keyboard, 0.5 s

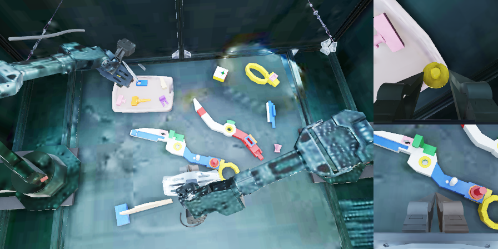R 0 724 146, -7 84 54, 99 0 13, 0. L -260 761 486, -2 96 27, -83 -17 54, 38. Camera 795, -1 93 37, 100 1 0

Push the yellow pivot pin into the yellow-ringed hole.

R> d13 r87 w49 k1 e30 j34 z32 L> d51 r64 s38 k15 e13 l7 x12
